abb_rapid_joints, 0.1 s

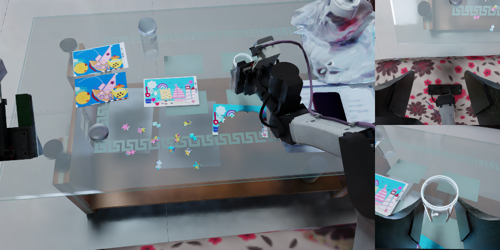R joints 16 119 70 41 -4 0, 565 -134 99, 93 32 -16, 32 -95 0, 51. L joints 12 85 111 -88 6 10, 270 343 285, 48 -1 -88, 1 -100 2, 87. Camera 12 49 794, 49 -3 -87, -7 -100 -1
T_ROB_R: MoveAbsJ [15.5,119.5,69.7,40.6,-3.5,-0.3], vmax, fine, tool0;
T_ROB_R: g_MoveTo 50.7;
T_ROB_L: MoveAbsJ [11.9,85.0,111.1,-88.3,6.3,9.7], vmax, fine, tool0;
T_ROB_L: g_MoveTo 87.0;

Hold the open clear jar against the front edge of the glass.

T_ROB_R: MoveAbsJ [15.6,115.4,70.3,36.9,-3.0,-0.3], vmax, fine, tool0;
T_ROB_R: g_MoveTo 41.6;
